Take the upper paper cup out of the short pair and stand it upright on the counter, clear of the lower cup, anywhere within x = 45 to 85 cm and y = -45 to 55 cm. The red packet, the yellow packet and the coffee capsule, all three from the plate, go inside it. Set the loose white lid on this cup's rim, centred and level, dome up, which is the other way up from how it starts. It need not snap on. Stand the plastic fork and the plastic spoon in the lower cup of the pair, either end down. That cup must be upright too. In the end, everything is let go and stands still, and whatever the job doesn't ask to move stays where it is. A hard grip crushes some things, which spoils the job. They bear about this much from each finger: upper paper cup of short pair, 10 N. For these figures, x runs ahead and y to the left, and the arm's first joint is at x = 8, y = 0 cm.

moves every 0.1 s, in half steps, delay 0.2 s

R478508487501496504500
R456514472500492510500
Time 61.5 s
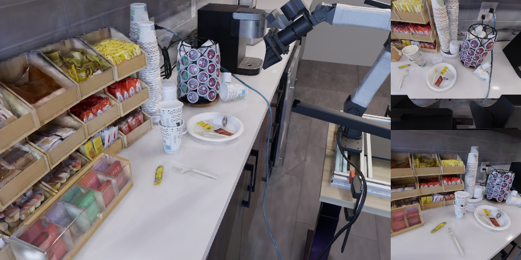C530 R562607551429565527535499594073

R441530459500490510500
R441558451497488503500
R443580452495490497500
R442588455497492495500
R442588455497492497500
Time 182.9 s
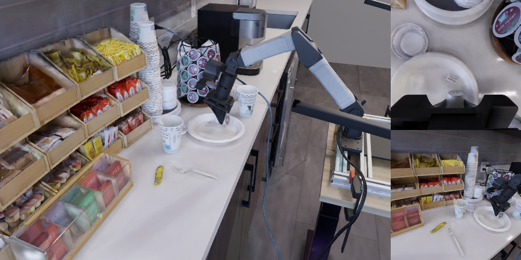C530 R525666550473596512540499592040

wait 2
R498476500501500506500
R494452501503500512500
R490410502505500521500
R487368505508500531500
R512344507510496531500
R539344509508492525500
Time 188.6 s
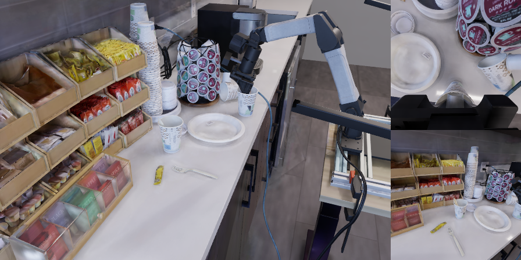C530 R550649575471595507520499598042

R509500496
R509500496
R509500496
R509500496
R507500496
R507500496
R505500497
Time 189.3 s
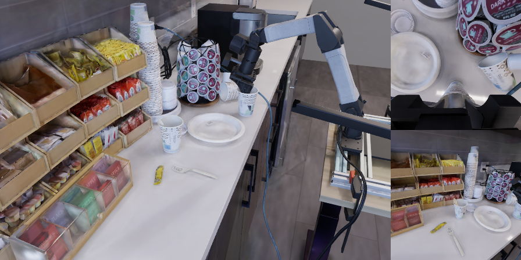C530 R550649575471595507520499598052

R505500497
hold
hold
hold
hold
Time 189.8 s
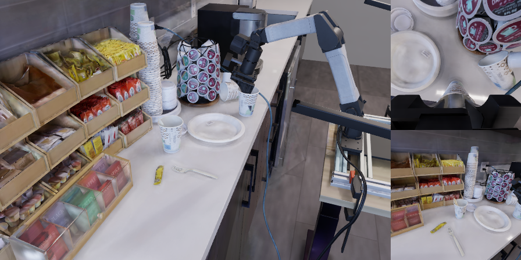C530 R551649575472596507521499598052

R500500498500500500495
R500500498500500500495
hold
R496496501
R496496501
R496496501
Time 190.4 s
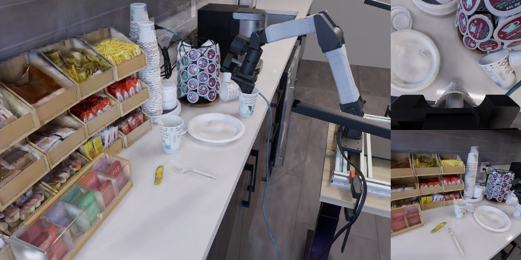C530 R552650575472596507522499598045

R494482501501498506500
R495470503504498509500
R495434503510498516500
R495400503514498525500
R484376485516498533500
R479370466517498535500
R470422444506500525496
R457472424497500515500
R455514416491500506500
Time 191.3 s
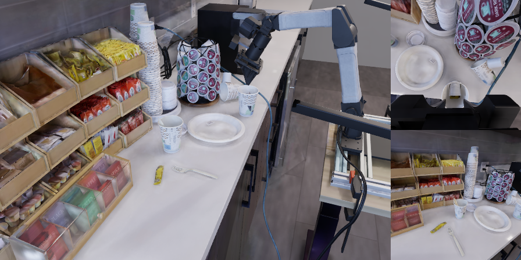C530 R551631573457589515523494597045

R459530417490504502500
R459528424490506502500
R457526424490506502500
R470520452494506499500
R470528452493506498500
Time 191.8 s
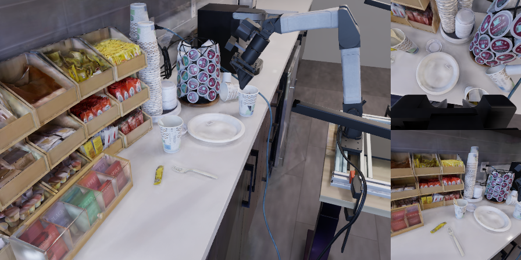C530 R542631556451587510521501598040

R464536447493508498500
R457542432491506498500
R469536448493504496500
R471538449493506496495
R464538447493506498495
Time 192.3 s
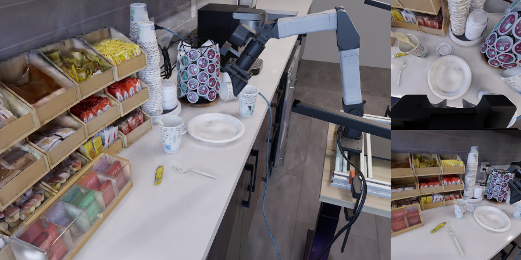C530 R535634543450586505522507597040

R457540432491506498500
R468534446493504498500
R464532447494504499500
R456526445494506501500
R450532432492506500500
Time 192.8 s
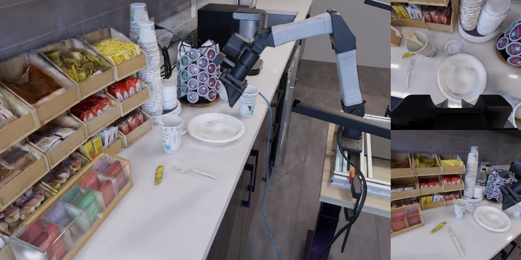C530 R531639532451587501524512596034

R458526446496504501500
R450514448495504505495
R444506446496506507495
R436512433494506508500
R437520421492504508500
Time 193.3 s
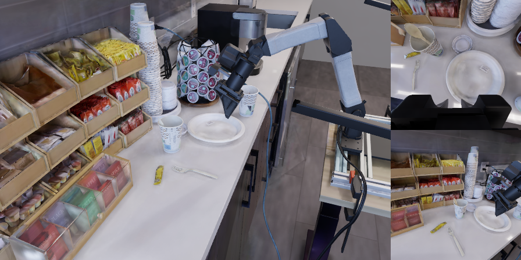C530 R526645521452588497526517595029

R439522420491506506500
R438520423491506506500
R435518421491506506496
R435518421492506508500
R437520421490506509500
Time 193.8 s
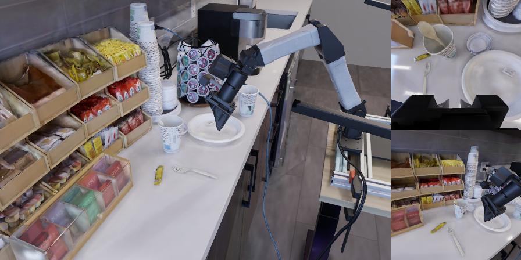C530 R518650505451587492526523594027

R439522420489506507500
R439522420491506506500
R442520424491506506500
R455514443493506506500
R459512452495506505496
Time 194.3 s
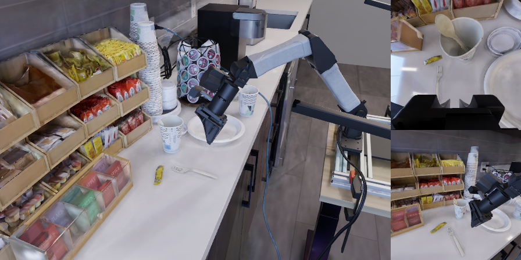C530 R509654490449585487528530591022

R459510459495504505500
R459510459497504505500
R470514460497502505500
R477516464
R478514470
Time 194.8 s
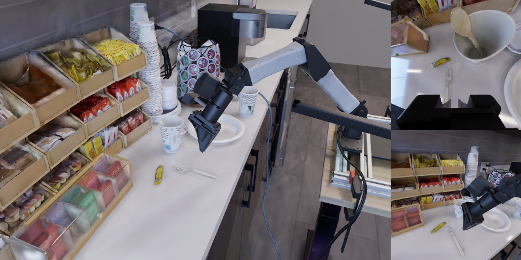C530 R504656481448584484529535589017

R473512474
R473510476499502504500
R475510475
R480512476
R483512480
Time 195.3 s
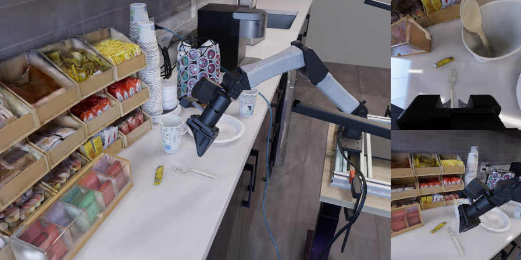C530 R502657477447583483530537588017

R488512484
R489510488
R487510491
R488510493
R487510491
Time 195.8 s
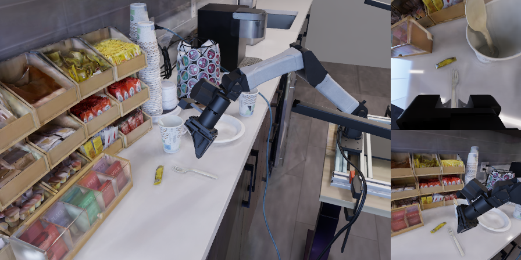C530 R501658476447583483530538588017

R492510492
R497506495
hold
hold
hold
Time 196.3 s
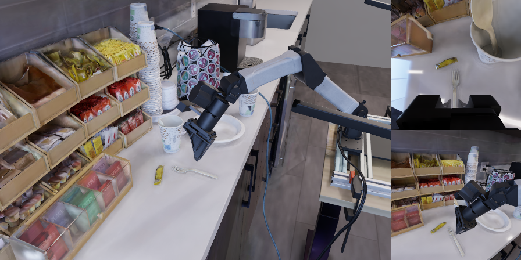C530 R499659474446583484529537588017

hold
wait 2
R489514497498500500505
R480524495498500500505
R480530495
R485532496
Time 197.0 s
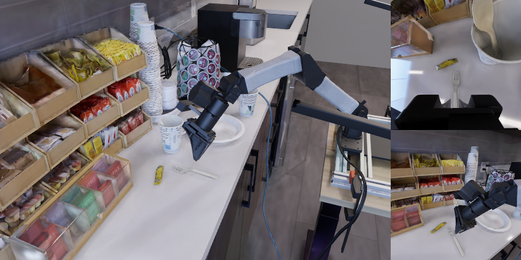C530 R498659474446582484529537588020

R486526495
R486518495
R491512496
R493512496
R493514496
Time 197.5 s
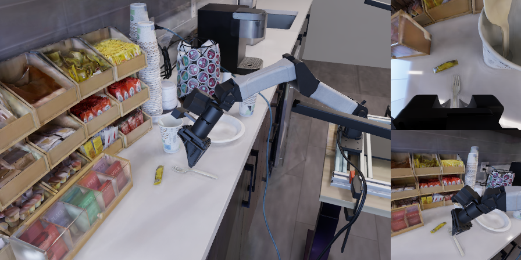C530 R495665473446582484529537588021

R491516496
R493518498
R498514499
R500508498
R501502498500500498493
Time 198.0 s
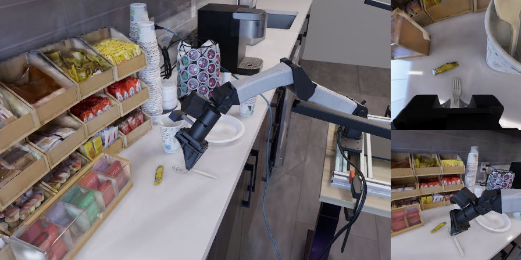C530 R493667473445582484529537588021

R500502498500500500493
R500504498500500500490
R502504500500500500493
R501504498500500500494
R502506500500498500495
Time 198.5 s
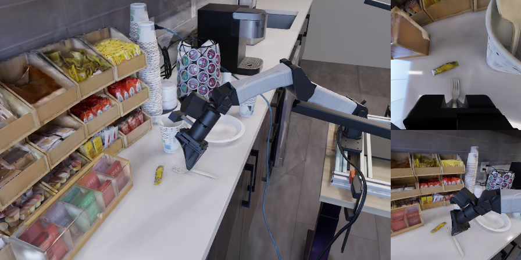C530 R493667473446582484529537588008

R502504500500498500495
R502506500500500498495
R504506499
R504506499
R504506499
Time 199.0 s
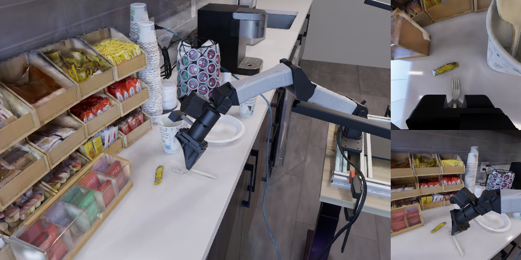C530 R492667472445582484529537588006

R504506499
R504506499
R504504499
R504504501
R502504501
R502504501
R502504501
R502504501
R502504501
R502504501
hold
R502504501
R502504501500498500514
R502504501500498500510
R502504501500500500509
hold
R496492499
R496492499
R496492499
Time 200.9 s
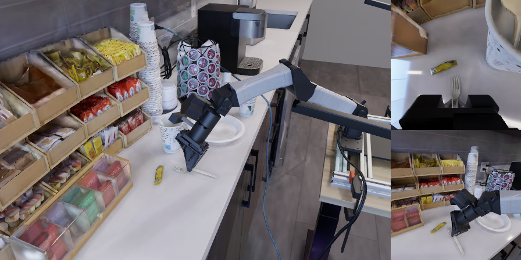C530 R493669473447583484530536588014

R495496497
R495500495
R495500495
R495500495
R495500495500500502495
R495500495500500502495
R495500495499500502492
R495498495499500502494
R495498495499498502495
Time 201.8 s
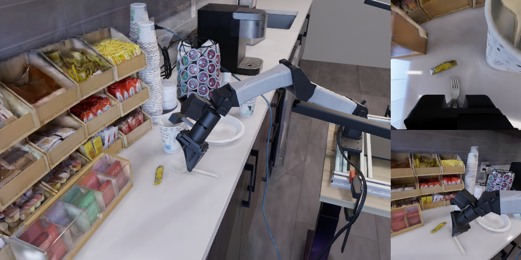C530 R493669473447583484530536588008

R495500495499500502495
R495500495
R495500497
hold
hold
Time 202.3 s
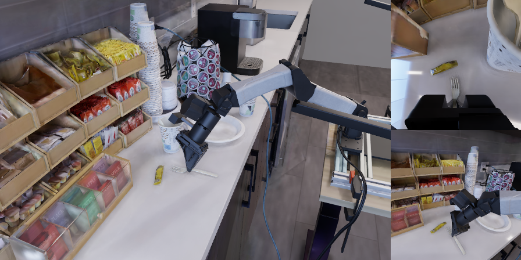C530 R493669472446583484530537588007

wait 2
R496474499499500504493
R493450498498500509493
R483412506503502520493
R474374512505506530493
R468352528515510537493
R476358528514510532493
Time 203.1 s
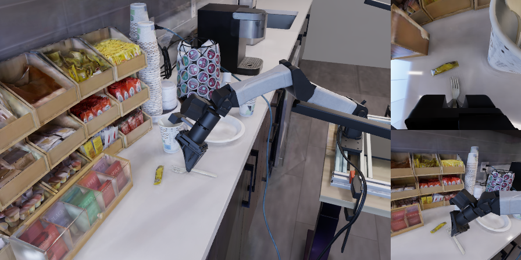C530 R492668472445582484529537588007

R473350540519512536493
R471354548524516539493
R469352559531520542493
R473350566533522541493
R476348570535522543493
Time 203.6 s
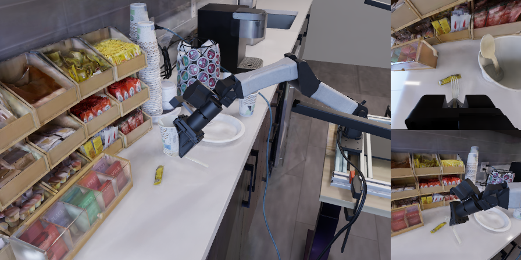C530 R485655476431572496529533590007

R477350574537522540493
R480352577537524540493
R481354581537524540493
R484354584536524539493
R485356588538526536493
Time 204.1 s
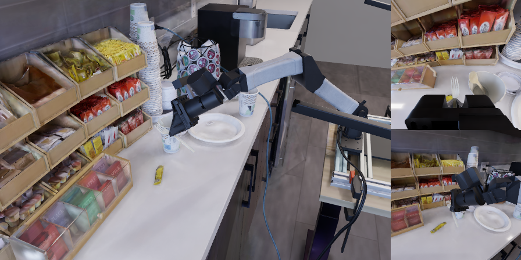C530 R477641485416552517532522592007

R486358594538526536493
R484360596538528536493
R487372598537526534493
R484386605537528532493
R482402611538530528493
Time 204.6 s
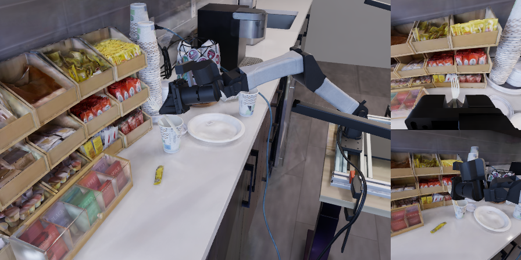C530 R469624494409524534538513591007

R490450595532526513493
R495486571525520500493
R500500549517514496493
R500488535510510500493
R500472533507508504493
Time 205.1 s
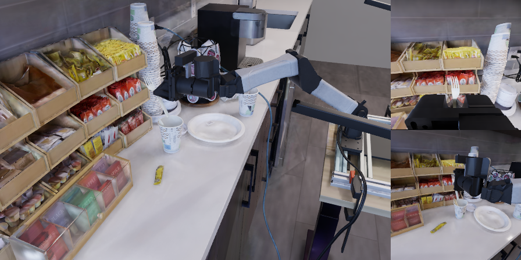C530 R464616506412504547547504588007

R500464535506508507493
R498464535504508507493
R500466535503508505493
R500464535501508506493
R502460534502508508493
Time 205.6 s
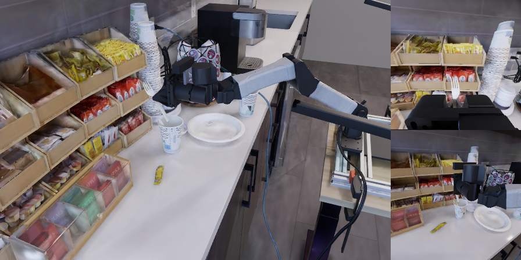C530 R463620507412504547547499588007

R502456534502508508493
R504456534502508508493
R504458534501508506493
R503460530499506506493
R503464520499504506493
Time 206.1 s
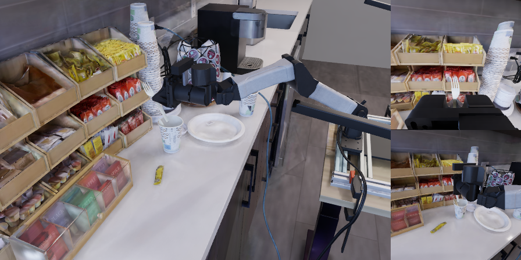C530 R463620508412503548548498588007

R504470507
R505472497
R504474493
R504474493
R504474493
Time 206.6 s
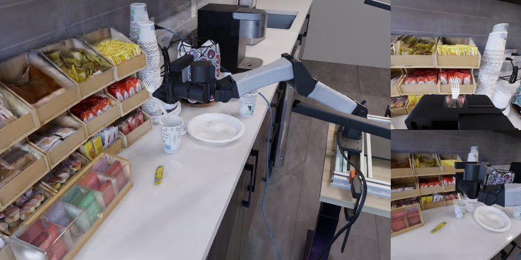C530 R462619512414502551551498586007

R503476495
R503478497
R501484498
R502494500
R500504500
R500510498
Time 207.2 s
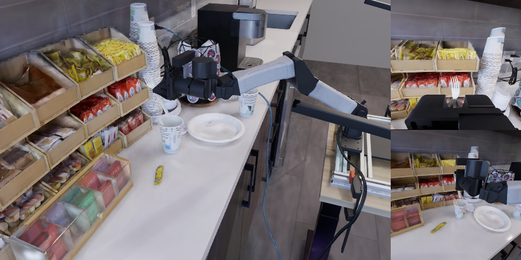C530 R463615512414501551551500586007

R500510498
R500510498
R500510500
R500510500
R500510500
R500510500
R500510500
R505528495
R510548489501496498493
R518572487501494496493
R520578483501492494493
R520566479501492496493
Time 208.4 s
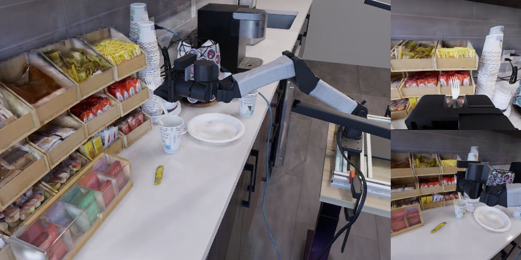C530 R464619512414499551551501586007

R517548475501492498493
R512532474500492500493
R511522477500492500493
R510514481500492500493
R506510484500494500493
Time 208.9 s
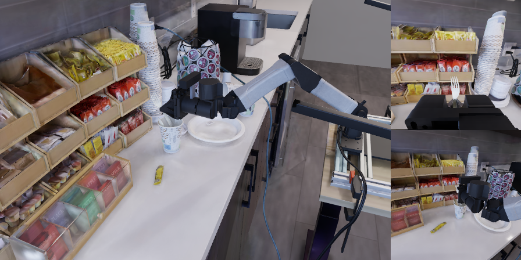C530 R468633511413501550550499587007

R504508483500494500493
R504508483
R506512484
R506514484
R506512482
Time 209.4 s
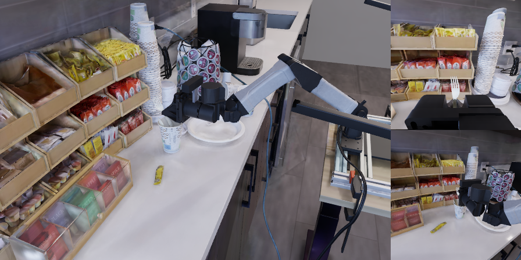C530 R469636511413501549549499587007

R502506483500494500523
R500502484500494500523
R500498484500494500520
R501498485
R501498485
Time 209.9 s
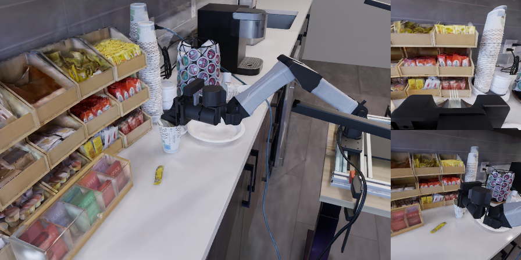C530 R470638511413501549549499587031

R499496486
R500496490
R499496496
hold
hold
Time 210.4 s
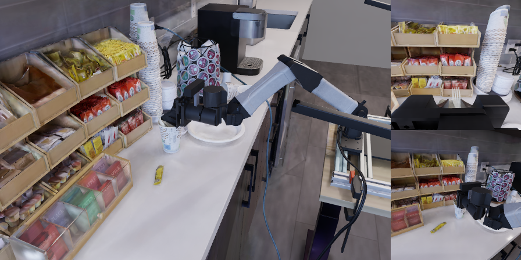C530 R470638509411501546546499589029

hold
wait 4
R515484494499502502500
R532464488498502507500
R556432476495502514500
R569406463494500518500
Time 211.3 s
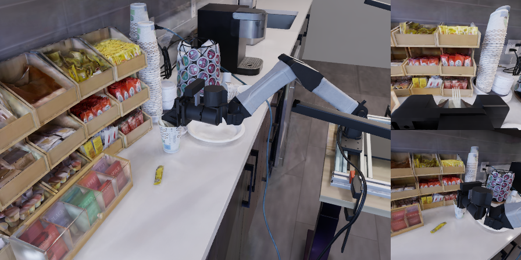C530 R471637509411501546546499589029

R563422497487498507500
R549450540485494496500
R529486551486494493500
R505520573485492487500
R494550576485486479500
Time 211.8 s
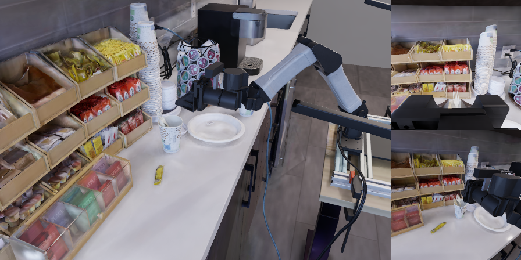C530 R484621506410499543542506590029

R493554564485484479500
R491544564483482481496
R490536562481480482500
R492524549484480485500
R489524556482480486500
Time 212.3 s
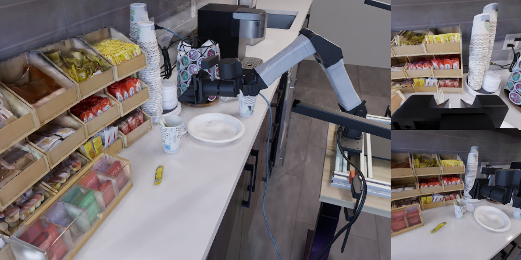C530 R484628522408515537539508592025

R487524557482480484500
R483514549483482490500
R476510553484480492500
R476530553482478486500
R479546548484480483500
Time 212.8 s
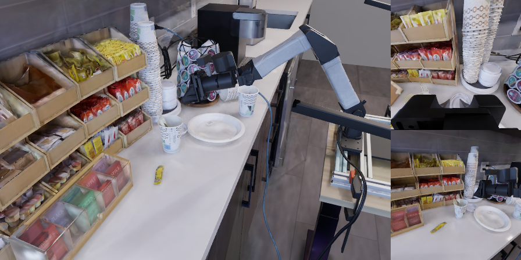C530 R486635535409532526531512594024

R478576546483480480495
R483604539481478474495
R483612533483478473500
R485588524487484481500
R486572520490486486500
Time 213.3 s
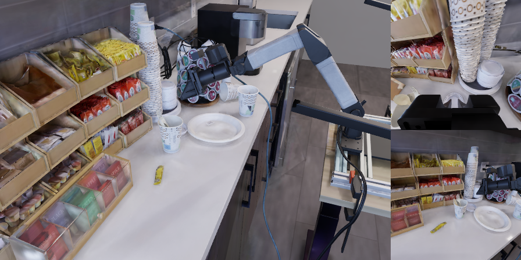C530 R484640545411544513523519595017

R485562516493486487500
R486562518493488489500
R489568523495490487500
R493570522495494487500
R493566520495494489500
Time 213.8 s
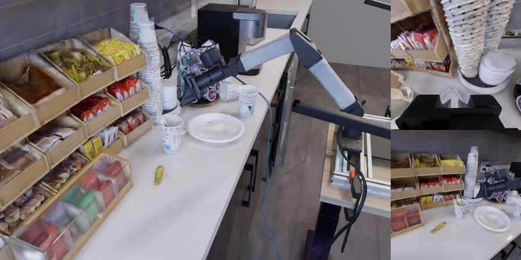C530 R484647548414551502517524596018

R492560518495494489500
R493558520496496491500
R493558520498496490500
R495558522498496490500
R495554520498498490500
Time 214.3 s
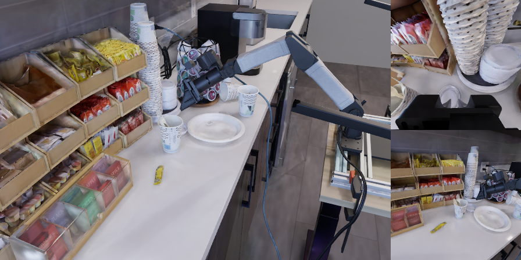C530 R484652549416554498514526595018

R494548518498500492500
R494544516499500494500
R495544514
R495544514501500494500
R496546515501500494500
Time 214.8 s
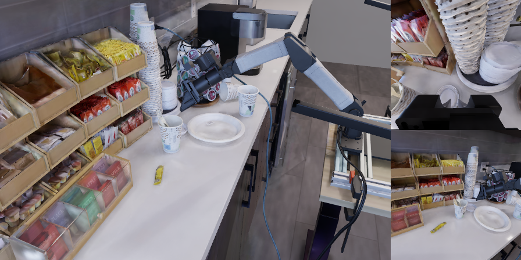C530 R484653550417556496513527595018

R497542515501502494500
R502532510
R501514506
hold
R496494501
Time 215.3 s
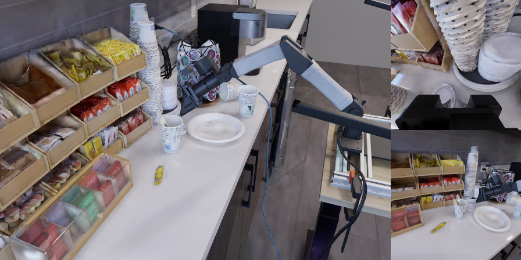C530 R483659552419558496515527595018

R498496500
hold
hold
hold
R496510493
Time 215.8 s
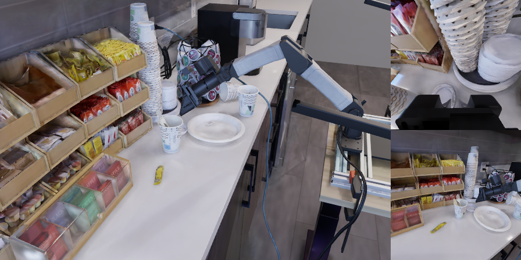C530 R483659552418558496514527595018

R491518488500498500500
R486530485
R482536486
R485532487
R484522485
R484512483
R481508482
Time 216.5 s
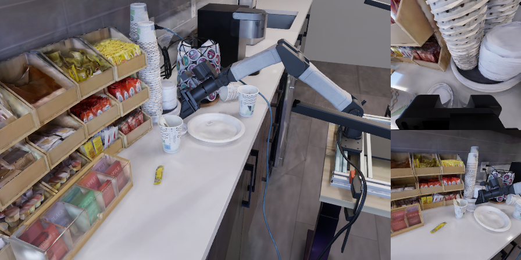C530 R482665552419559496515527595018

R483510481
R483516481
R485518481
R487514482
R490508484
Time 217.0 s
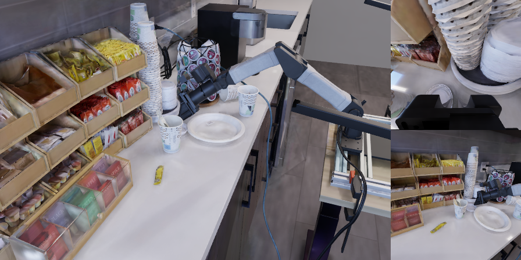C530 R481667551419558496514527595018

R488500484
R490500484499500502495
R490502484499500502495
R490502484499500502493
R492502485498500500495
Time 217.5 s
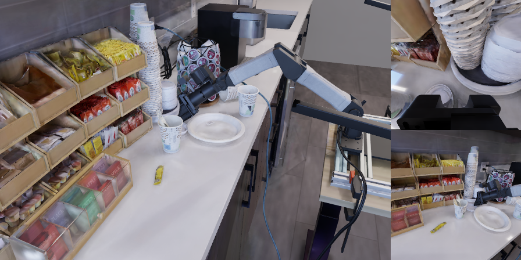C530 R480668551419558496514526595013

R496502491498500500495
R500500498500502500496
hold
hold
R502502501500500500506
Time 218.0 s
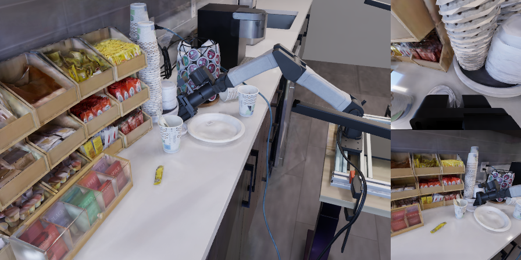C530 R479668549418558495514527595002

hold
hold
R504504499
R504502499
R504504501
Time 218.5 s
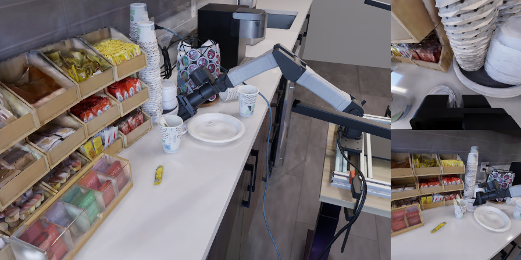C530 R479668549418557496514527595002

R502504501
R504504501
R502504501
R502502501
R502502501
R502502501
R502502501
R500502500
hold
R496502499
R492502500
R489500498
R483498498
R481496498
R481496497
R485496496
R486496495
